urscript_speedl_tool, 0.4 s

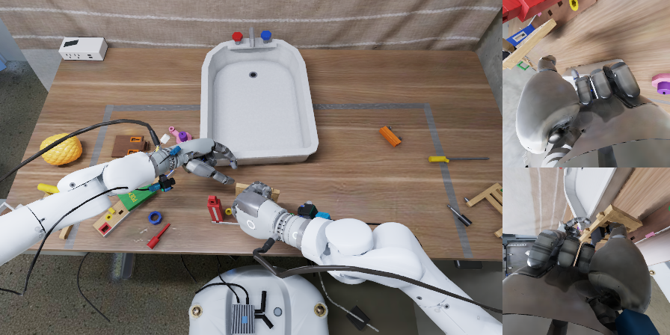R 6 698 280, 7 57 81, 98 9 -15, 43, tips -52 -136 235, -50 -191 235, -20 -142 134, 1 -143 131, 21 -149 123. L -60 736 358, 60 72 -35, 9 37 92, 41, tips -68 140 220, -68 192 221, -32 149 122, -11 151 120, 9 156 112. Camera 845, -1 89 46, 100 1 0

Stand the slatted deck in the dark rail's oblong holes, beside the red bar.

speedl(in_tool([-0.044, -0.041, -0.024, 0.05, 0.15, -0.19]), a=5) # right
rq_move(255) # right
set_thumb([0.000, 0.000, 0.000]) # right
set_index([0.000, 0.000, 0.000]) # right
set_middle([0.000, 0.000, 0.000]) # right
set_ring([0.000, 0.000, 0.000]) # right
set_little([0.000, 0.000, 0.000]) # right
speedl(in_tool([0.000, 0.000, 0.001, 0.00, 0.00, 0.00]), a=5) # left
rq_move(138) # left
set_thumb([0.000, 0.000, 0.000]) # left
set_index([0.000, 0.000, 0.000]) # left
set_middle([0.000, 0.000, 0.000]) # left
set_ring([0.000, 0.000, 0.000]) # left
set_little([0.000, 0.000, 0.000]) # left
